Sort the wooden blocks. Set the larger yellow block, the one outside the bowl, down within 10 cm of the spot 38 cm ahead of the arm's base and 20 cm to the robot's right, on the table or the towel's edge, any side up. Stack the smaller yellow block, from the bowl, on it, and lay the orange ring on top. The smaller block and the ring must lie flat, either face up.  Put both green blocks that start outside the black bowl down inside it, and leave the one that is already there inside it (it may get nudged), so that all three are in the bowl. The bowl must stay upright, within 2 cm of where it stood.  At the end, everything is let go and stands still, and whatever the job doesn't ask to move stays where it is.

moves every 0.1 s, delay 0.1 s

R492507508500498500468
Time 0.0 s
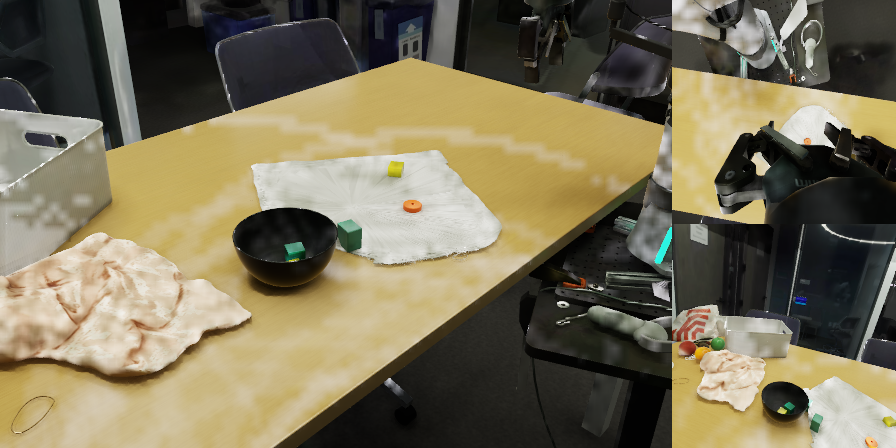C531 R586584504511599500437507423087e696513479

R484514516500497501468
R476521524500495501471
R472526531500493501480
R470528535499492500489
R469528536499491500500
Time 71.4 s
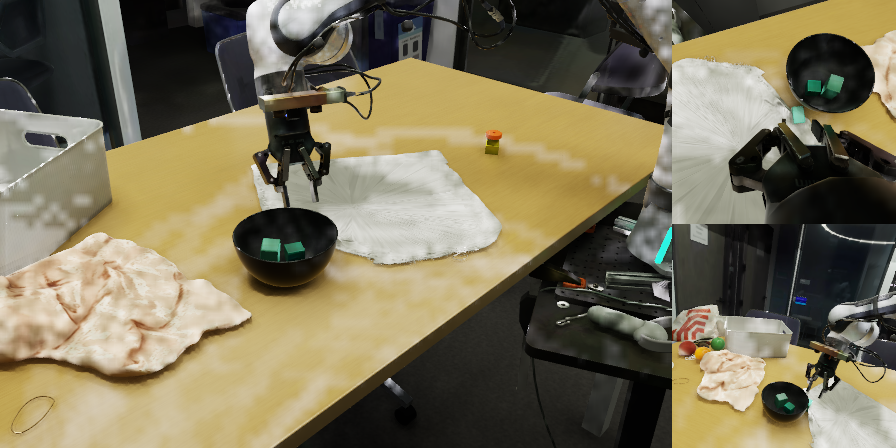C531 R486638495516587454406500466048e587537515

R502516493
R502515493
R502513493
R501512493
R501510494
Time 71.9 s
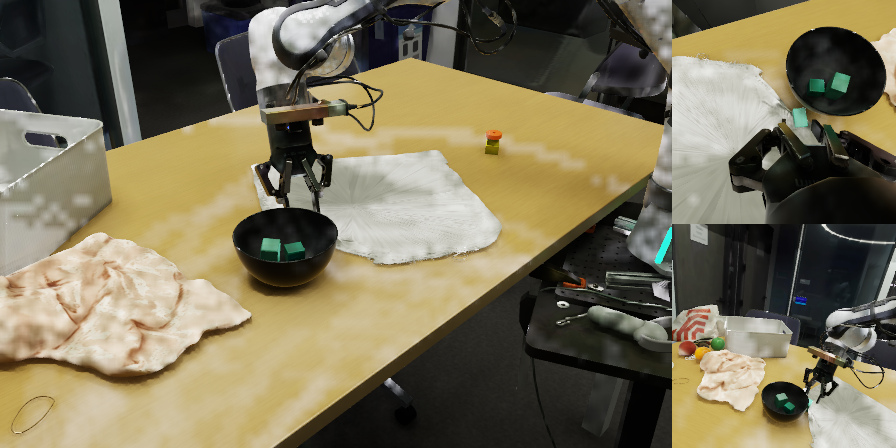C531 R487643493516587454406500467048e587538515

R501510494
R502510494
R502511494
R502510494
R501508495
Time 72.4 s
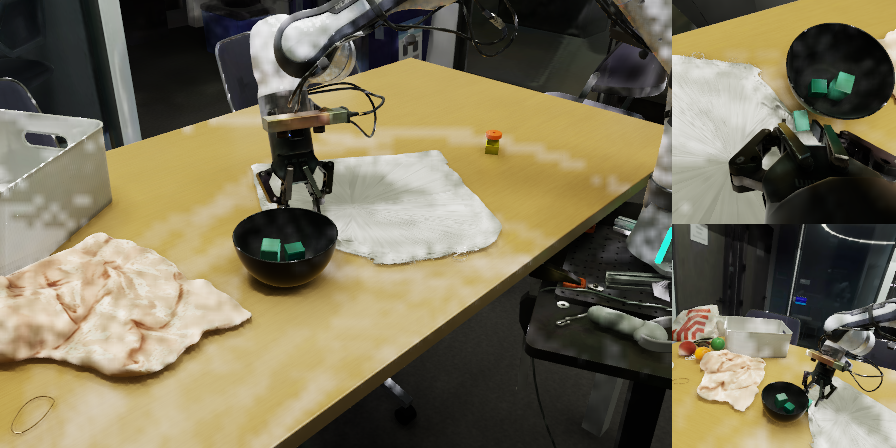C531 R488646492516587454406500467048e586538515

R501506496
R500504497
R500503498
R500503498
R500503498
R500503498
R500503499
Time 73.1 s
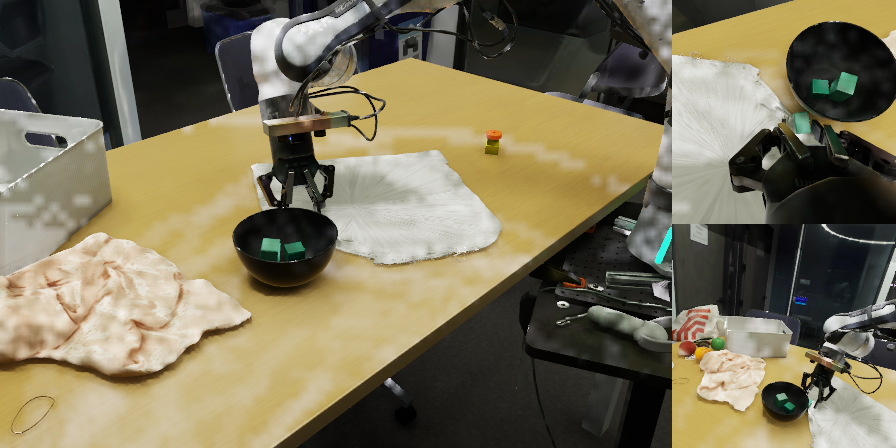C531 R488647491516587454406500467048e586538515

R500502501
R500501502
R500500502
hold
hold
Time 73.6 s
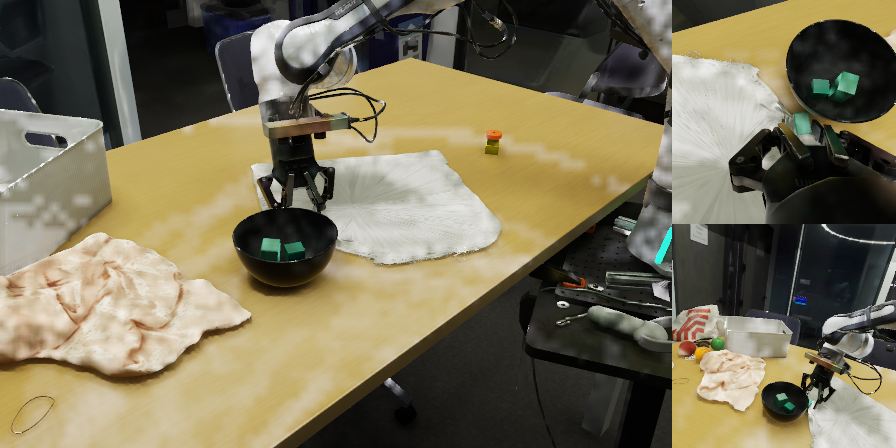C531 R488648491516587454406500467048e586538514

hold
hold
R500499500500500500460
R500499500500500500460
R500499500500500500460
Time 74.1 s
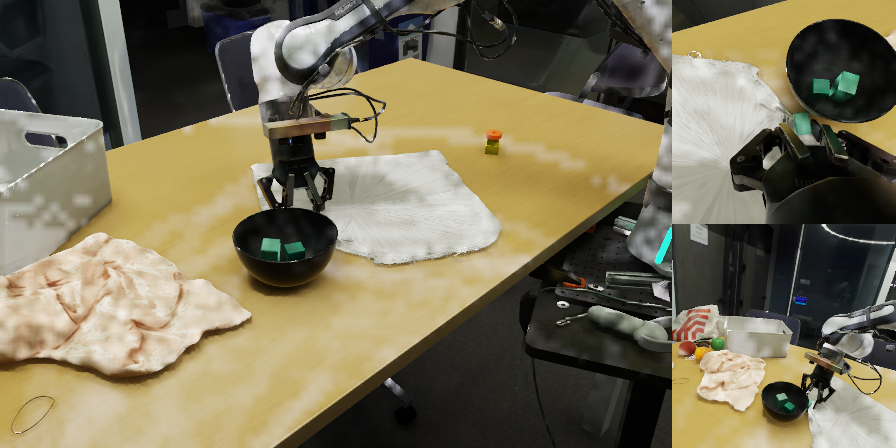C531 R488648491516587454406500467041e586538514

R500499500500500500463
R500499501500500500472
R500499501500500500475
R500499500500500500475
R500499500500500500475
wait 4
R498489507
R496479513
R495468518
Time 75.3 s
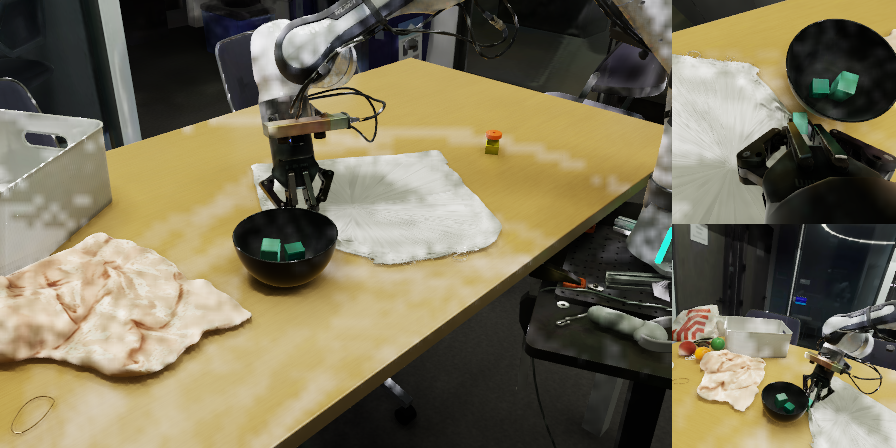C531 R487646492515588454406499467025e586538514

R496460521
R497455517500498498490
R497454513501497498490
R498458499502495499490
R499462489504494499490
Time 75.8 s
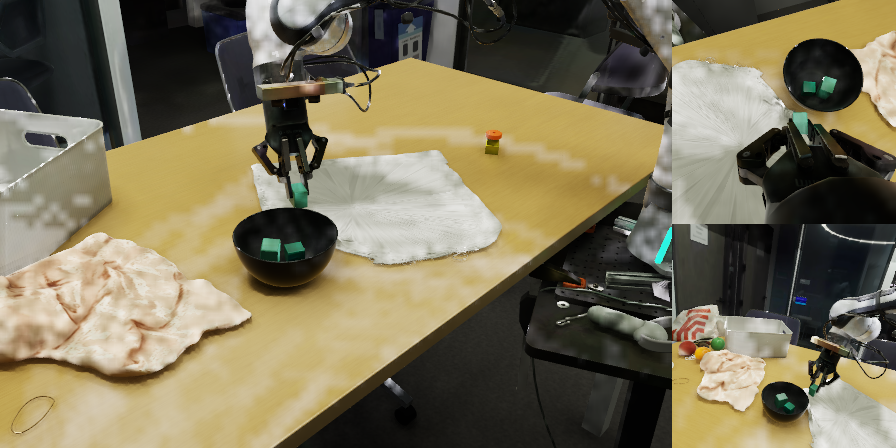C531 R484632496514588454406498466025e588535515

R501471476505493499490
R503478468506492499490
R504487463507492499490
R506493462508493498490
R506499462508494498490
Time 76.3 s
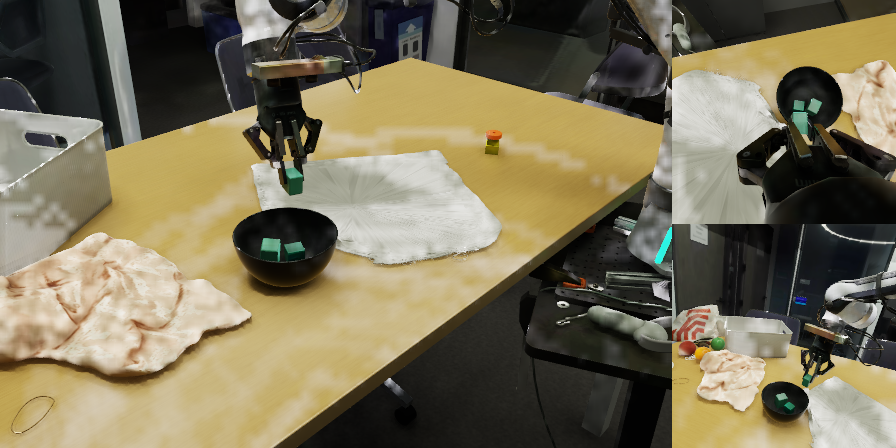C531 R483622485516589457410496457025e589533510

R505503463508494499490
R504508465508494500490
R502513466508494500490
R500520468508495501490
R498528469507496501490
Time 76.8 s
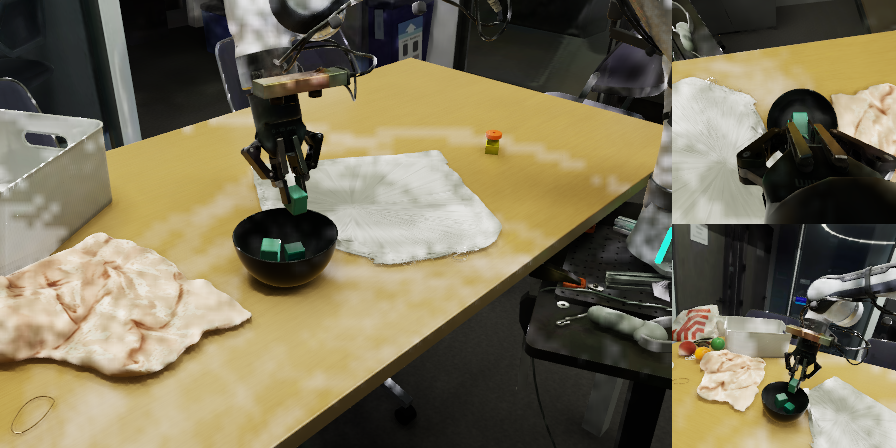C531 R486622467520592465416498446025e588533502

R496538475507497501490
R496542481506498501490
R496535490505499500490
R495532497504500500490
R495528502504501500490
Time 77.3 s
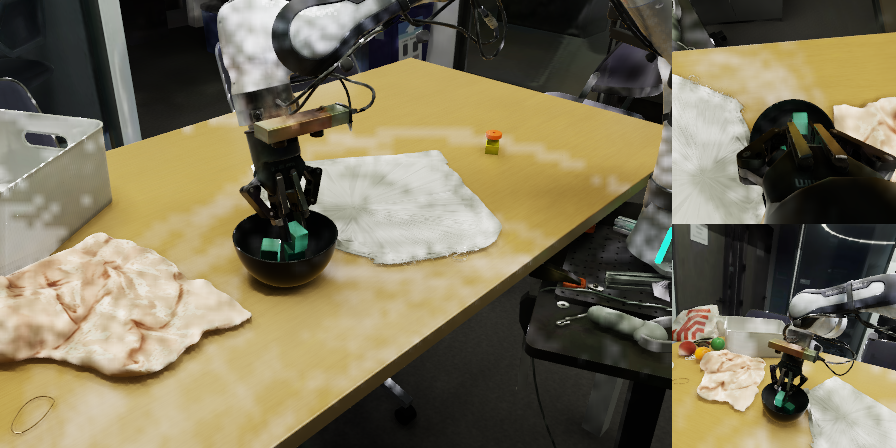C531 R486632458520593469419499442025e586536498

R494525504503502500490
R494524504503502500490
R495520504503501500490
R496517504503501500490
R496516504503501500490
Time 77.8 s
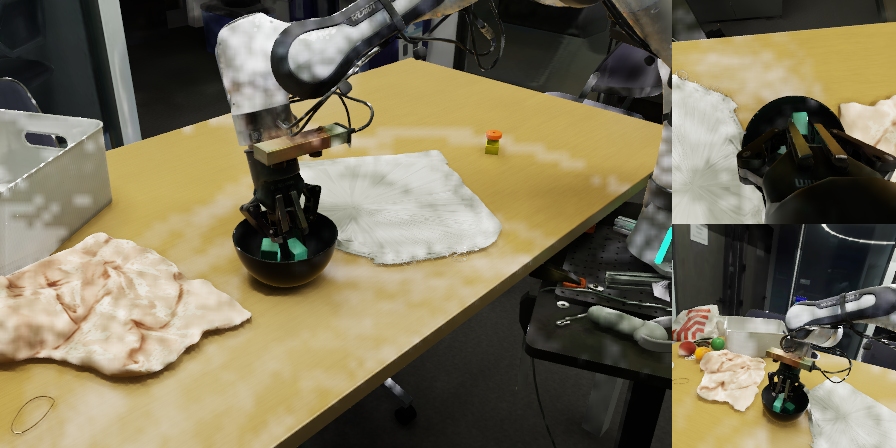C531 R485639458520593470418499442025e584539497

R496515504
R496516505
R497517505
R497514505
R497511505
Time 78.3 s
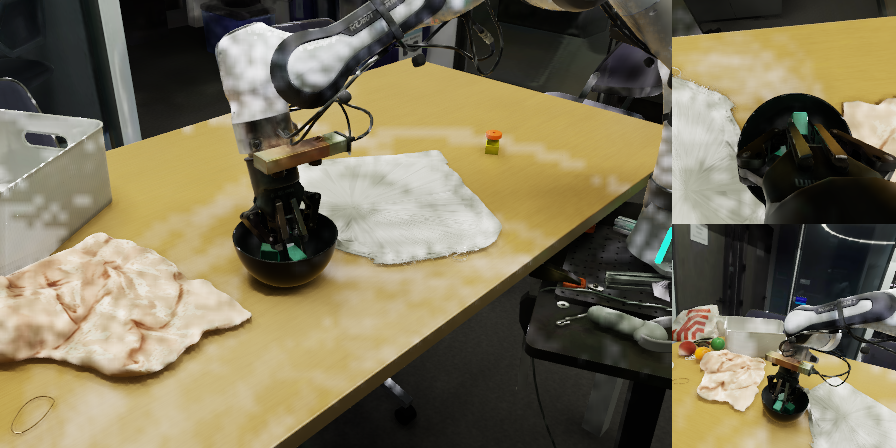C531 R485643458520593470418499443025e583541497

R497509505
R497507505
R497507505
R497507505
R497506503
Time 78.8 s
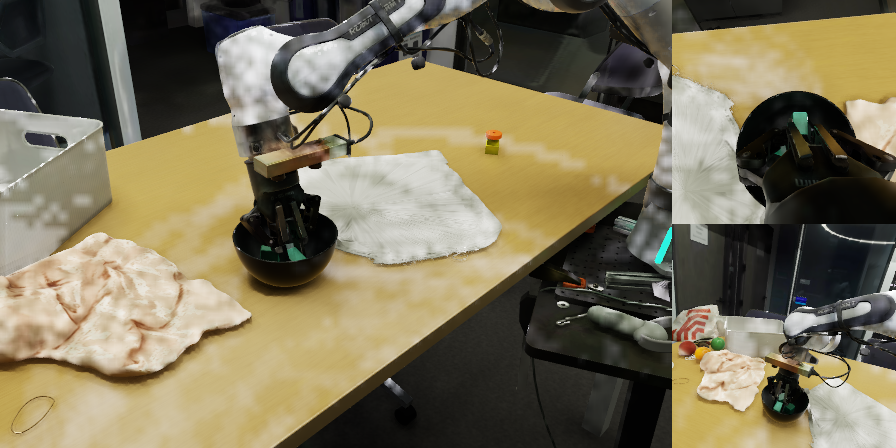C531 R485644459520594471418500442025e583541497

R498504501
R498501500
R498499499
R498499499
hold
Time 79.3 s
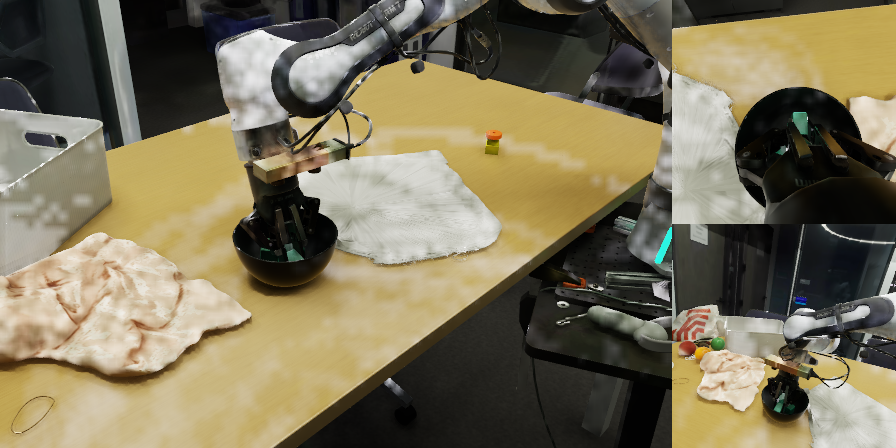C531 R484645459520594472418500443025e583542498

hold
hold
hold
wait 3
R501499500500500500514
R501499500500500500512
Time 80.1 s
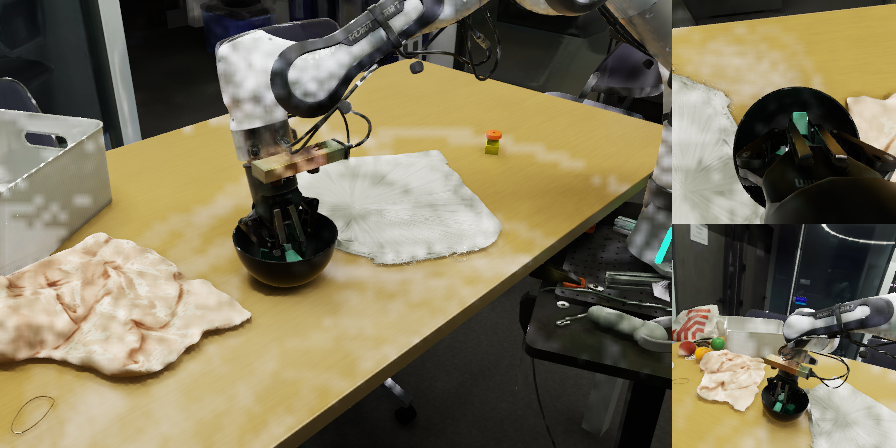C531 R484645459520594472418500443025e582542498

R501499500500500500512
R501499500500500500506
hold
hold
hold
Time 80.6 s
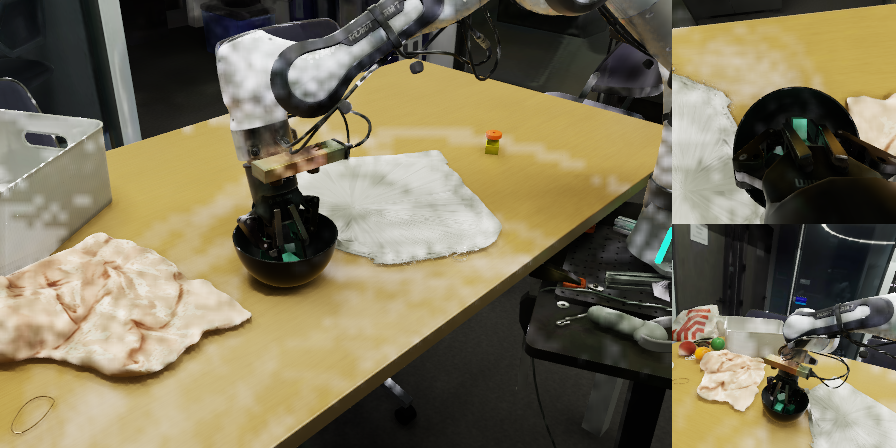C531 R484645459520594472418500443037e583542498

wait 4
R501488500
R501477500
R501460500
R503447500
R503441500
R504440501
R504448501
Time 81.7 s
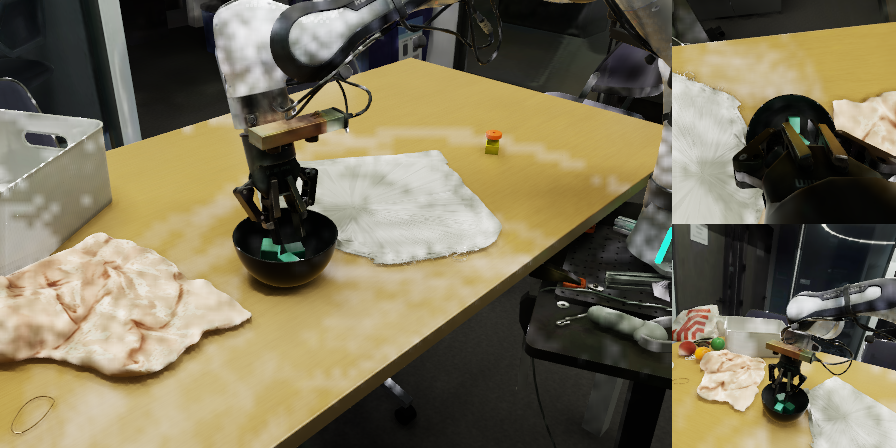C531 R483631459519594472418500443037e585537498

R503456500
R503474500
R502487499
R502497499
R502501499
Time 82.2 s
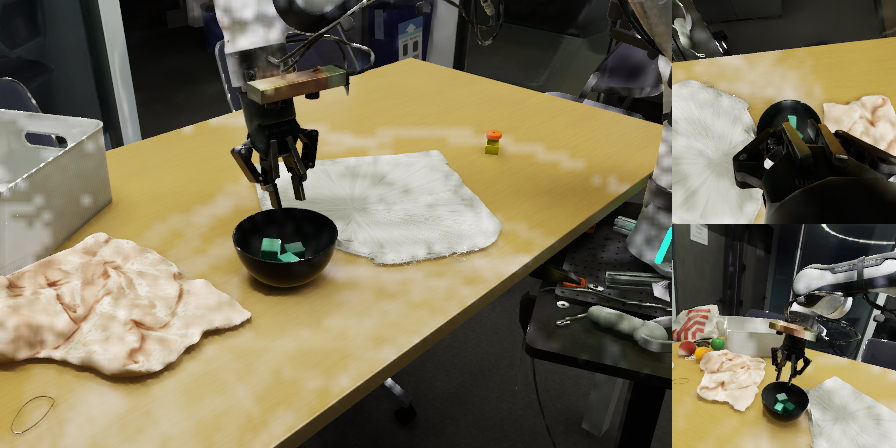C531 R484617460519594472418500443037e588533498

R502501499
R502501499
hold
hold
hold
hold
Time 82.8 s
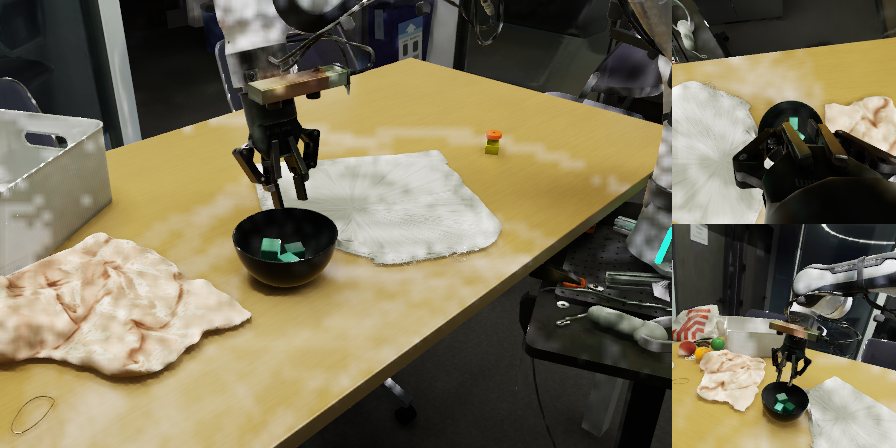C531 R485617460520594473418501443037e588533498

hold
R498500499
R498500499
R499499499
hold
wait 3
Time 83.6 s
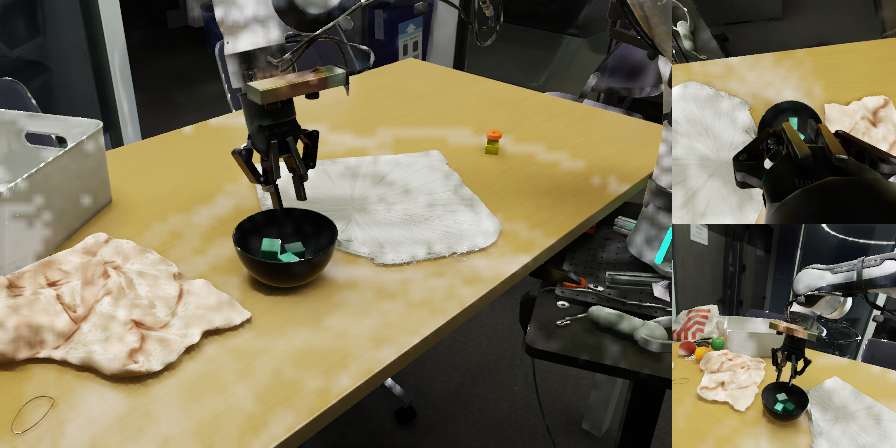C531 R484617459520594472418500443037e587534498

hold
hold
hold
hold
hold
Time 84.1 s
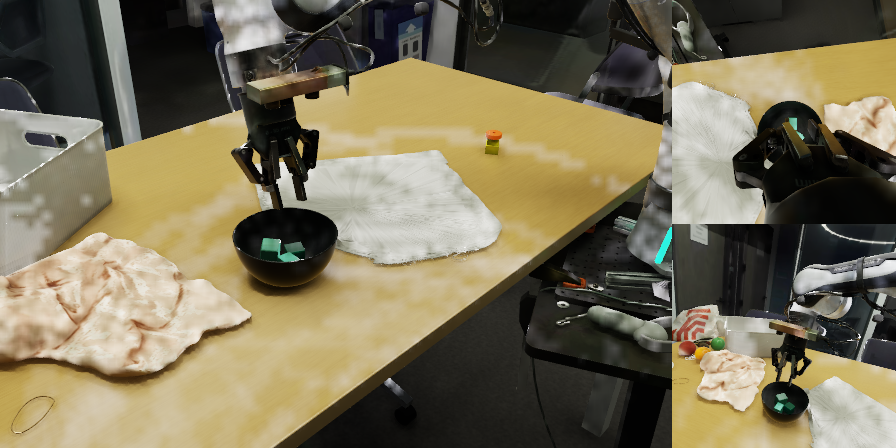C531 R484617459520594472418500443037e587534498

hold
hold
hold
hold
hold
